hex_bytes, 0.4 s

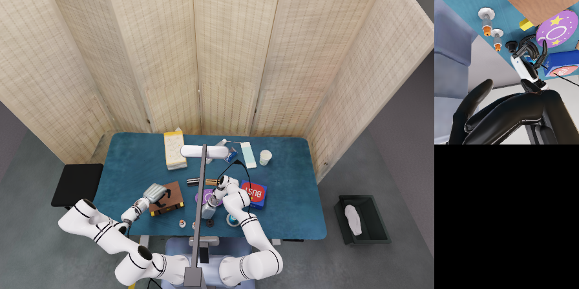R -33 1378 496, 19 78 59, -34 62 -71, 27, tips -22 102 113, -42 124 138, -43 79 93, -54 79 74, -68 84 61. L -242 1199 455, 68 70 -22, 39 -8 92, 33, tips 31 93 120, 53 123 136, 49 78 87, 63 78 74, 72 83 55. Camera 1402, 2 83 56, 100 -2 0

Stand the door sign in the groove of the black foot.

82A73E7E97839239135267C57918928068CC81E8008008008008008008008008008008008008008008009B9800800800800800800800800800800800800800800800
